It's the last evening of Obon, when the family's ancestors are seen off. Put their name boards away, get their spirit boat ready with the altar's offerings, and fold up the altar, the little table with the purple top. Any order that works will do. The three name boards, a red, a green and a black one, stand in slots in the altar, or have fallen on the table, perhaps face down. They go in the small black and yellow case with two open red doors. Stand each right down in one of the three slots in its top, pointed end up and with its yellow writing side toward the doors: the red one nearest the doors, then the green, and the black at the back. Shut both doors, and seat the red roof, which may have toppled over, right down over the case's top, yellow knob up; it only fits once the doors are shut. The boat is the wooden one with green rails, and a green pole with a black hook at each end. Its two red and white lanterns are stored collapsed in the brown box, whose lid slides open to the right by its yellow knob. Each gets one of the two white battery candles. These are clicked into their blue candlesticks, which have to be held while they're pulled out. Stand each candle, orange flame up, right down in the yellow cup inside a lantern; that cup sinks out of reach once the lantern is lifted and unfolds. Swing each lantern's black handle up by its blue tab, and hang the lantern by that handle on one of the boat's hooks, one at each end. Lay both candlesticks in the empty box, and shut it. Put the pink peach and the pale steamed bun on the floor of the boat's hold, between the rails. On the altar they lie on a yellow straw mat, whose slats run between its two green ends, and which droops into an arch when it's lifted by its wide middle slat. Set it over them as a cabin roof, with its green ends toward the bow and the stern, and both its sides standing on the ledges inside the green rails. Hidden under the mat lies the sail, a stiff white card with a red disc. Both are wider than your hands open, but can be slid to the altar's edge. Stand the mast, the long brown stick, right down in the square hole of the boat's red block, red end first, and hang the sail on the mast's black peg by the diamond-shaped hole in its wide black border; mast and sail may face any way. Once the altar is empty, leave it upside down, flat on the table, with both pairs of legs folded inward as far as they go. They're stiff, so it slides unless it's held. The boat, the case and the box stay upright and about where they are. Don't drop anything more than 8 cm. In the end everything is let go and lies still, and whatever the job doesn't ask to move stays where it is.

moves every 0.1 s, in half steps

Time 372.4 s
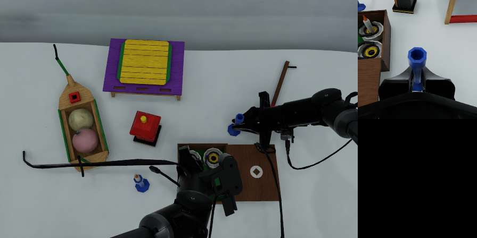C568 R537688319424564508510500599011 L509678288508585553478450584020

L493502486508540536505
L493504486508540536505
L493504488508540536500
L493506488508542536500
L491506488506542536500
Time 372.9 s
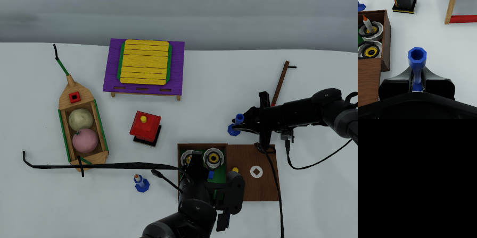C568 R537688319424564508510500599011 L509678286506584554509446584024

L491508488506542538500
L491508488506540538500
L493506488506540538500
L493506488506540538500
L491506488506542538500
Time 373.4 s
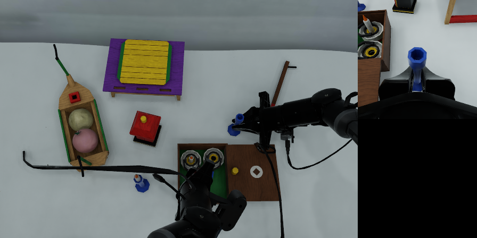C568 R537688319424564508510500599011 L509679283503584554547451573024

L491506488506542538500
L491506488506540538500
L491506488506540538500
L492506490506540538500
L492506490506540538500
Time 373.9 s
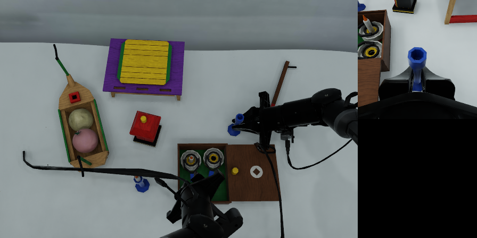C568 R537688319424564508510500599011 L509680281500583556574462555024

L492506490506540538500
L494506490506540538500
L494508490506540538500
L494508490506540540500
L494510490508540540500
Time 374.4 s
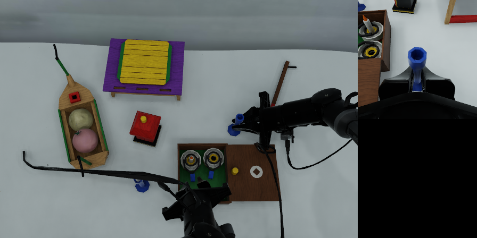C568 R537688319424564508510500599011 L509681279498582558593480531024

L496514490508540540500
L498518492510540540500
L496520500508530530500
L494520508507518520500
L493518512505510512500
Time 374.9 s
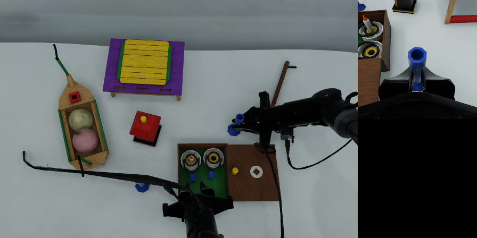C568 R537688319424564508510500599011 L510684278496579561599496511024

L493518514504506510500
L495516514504504508500
L497516514502504506500
L499512512502504504500
L503506510
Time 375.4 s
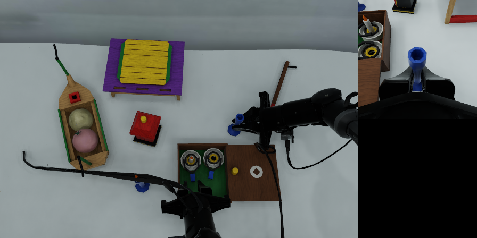C568 R537688319424564508510500599011 L508688279495579562600500508024

L504504508
L504502506
L504500506
L504500506
L504498506
L504498504
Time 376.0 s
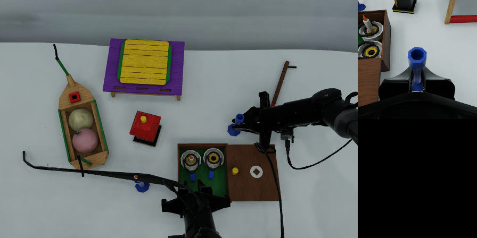C568 R537688319424564508510500599011 L509688280495578562600501507024

L502498504
hold
hold
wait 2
L498510508
L499516514
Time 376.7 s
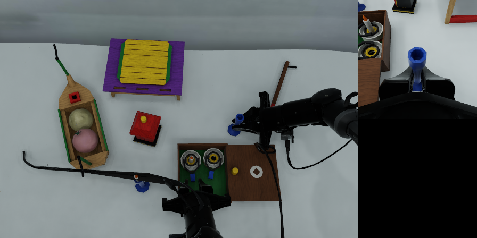C568 R537688319424564508510500599011 L509688280495578562600500507024

L501520516500498500500
L503514510
L504512508
L504512508
L503514510
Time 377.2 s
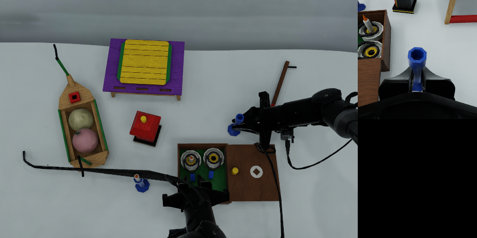C568 R537688319424564508510500599011 L509691283494578563600501508024

L503514510
L503514510
L502510506
L502506502
hold
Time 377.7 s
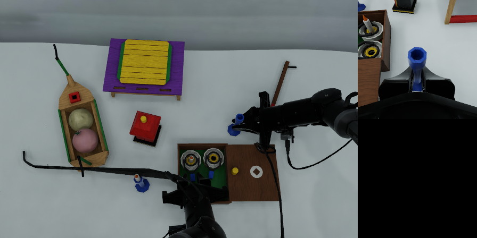C568 R537688319424564508510500599011 L508694285494578563600501508024

L504502498500500500476
L502502498500500500476
L502500498500500500489
L500500500500500500491
L500500500500500500491
L500500498500500500491
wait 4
L497470488
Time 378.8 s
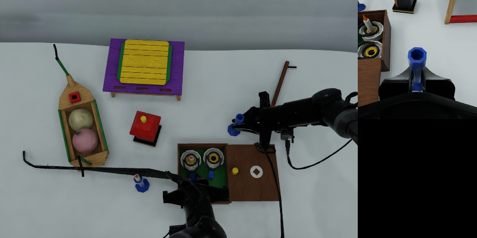C568 R537688319424564508510500599011 L509694285494578563600501508010

L495442478500500502491
L497414480
L499400486
L492404496498494500491
L486408505498490496491
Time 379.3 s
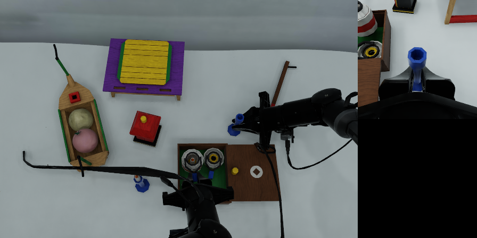C568 R537688319424564508510500599011 L509679283494578562600500509010

L487422511493478488491
L487432515489468483491
L485446517485460481491
L483456515483458479491
L483460513481458479491
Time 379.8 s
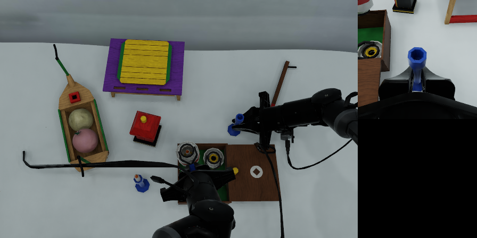C568 R537688319424564508510500599011 L507669286491584554594490532010

L483460513481458479491
L485460513479460479491
L485462513479460479491
L487462513477460479491
L489464513477460477491
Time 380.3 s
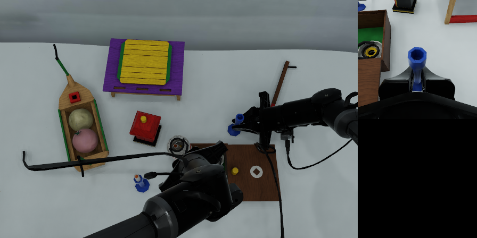C568 R537688319424564508510500599011 L505663289490592539579484559010

L489464515477462477491
L491468514477462475491
L493468516479462475491
L495470516479462475491
L497474520481462473491
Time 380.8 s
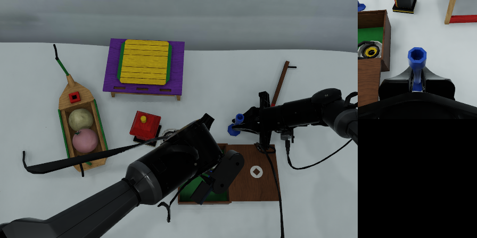C568 R537688319424564508510500599011 L503658294496597525560483578010

L499478524481462473491
L502480530483460471491
L502480532485460471491
L502480538487460471491
L502480540489460471491
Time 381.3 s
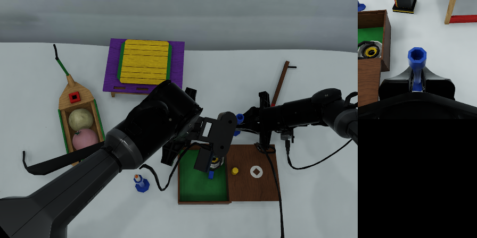C568 R537688319424564508510500599011 L502654302510598515530482594010

L502478546491458470490
L503476550492458468490
L503474554494458468491
L503472558496458468491
L501468566500458468491
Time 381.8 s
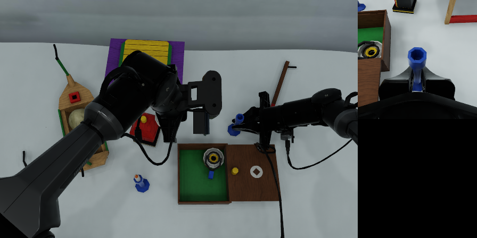C568 R537688319424564508510500599011 L501651312523596515498484599010

L498466570504458468491
L488466573507456472491
L478466575507454474491
L466468576507452478491
L458470576507452478491
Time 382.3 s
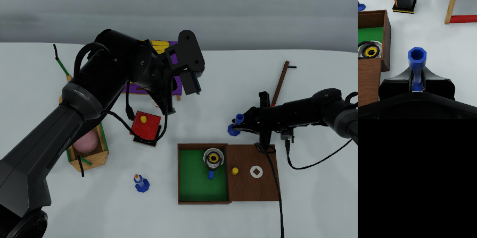C568 R537688319424564508510500599011 L495647326530592527466484593010

L473476553507466484491
L469480554507466486491
L461482558509462488490
L470482548507472490491
L459482554509468490491
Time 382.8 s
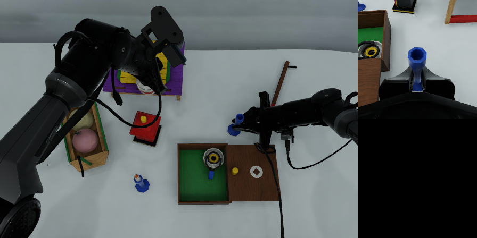C568 R537688319424564508510500599011 L487645336528589536444485581010

L451482561511462489491
L462482548512470491490
L459482552514468491490
L449482559513464489490
L462484548512472491491
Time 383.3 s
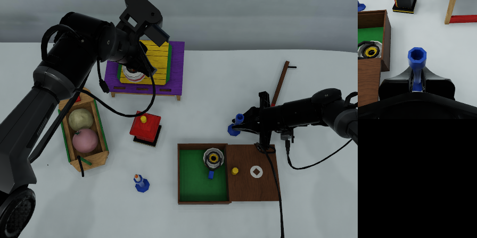C568 R537688319424564508510500599011 L478645345523586545426485565010

L456482550514468491491
L447480557518464491491
L460480546516472491490
L454480550518470491490
L445480557520466491490
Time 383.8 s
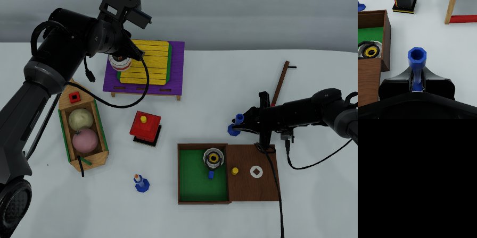C568 R537688319424564508510500599011 L469645353515582555413485547011

L454480548518472493491
L448480551520472491491
L441480553522468491491
L450480547520474491490
L446486549522472491490
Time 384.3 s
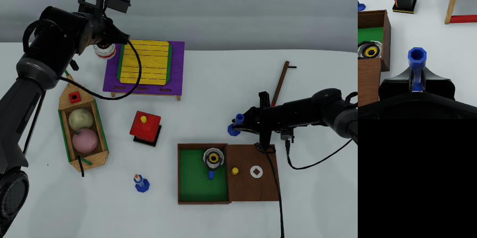C568 R537688319424564508510500599011 L459645361506577563405485528011

L438490551522470491490
L448490547520474491490
L444504543518474491490
L440514541517472489490
L440518539519472489491
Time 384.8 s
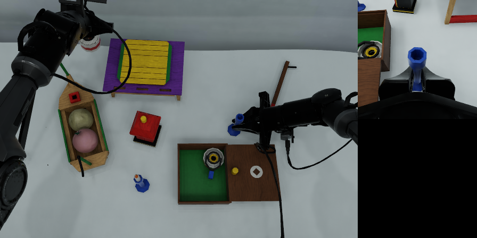C568 R537688319424564508510500599011 L446649369495570571401489504011

L436526535517472489490
L431532529515474487491
L429536526513474487490
L427532516511474487491
L432524507509476490491
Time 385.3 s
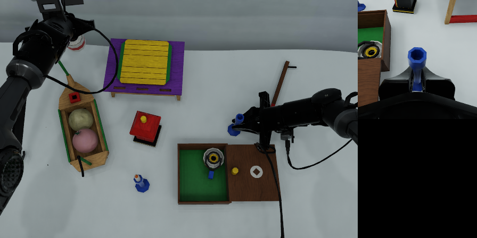C568 R537688319424564508510500599011 L431657374485566574402496483010

L440514501508480492491
L452508500508484494491
L464504502508488496491
L478500501506494496491
L490498495
